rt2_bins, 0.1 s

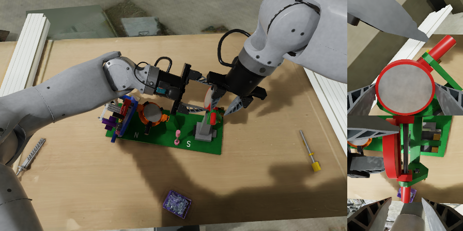R 351 -116 287, -20 30 -93, -20 -94 -26, 37. L 411 -102 255, -18 -95 -26, -65 31 -69, 65. Camera 101 15 757, 46 -2 -89, -5 -100 0

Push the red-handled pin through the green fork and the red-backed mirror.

0 129 126 134 128 128 128 112 128 128 128 128 128 128 179
